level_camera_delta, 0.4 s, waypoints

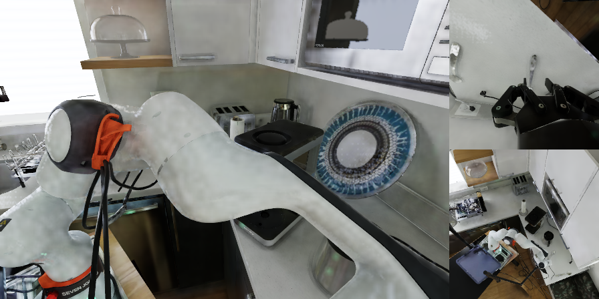R 247 523 97, 34 89 31, -66 0 75, 54. Camera 601, -1 44 90, 100 2 0

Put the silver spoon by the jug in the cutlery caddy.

R507534505500500499499
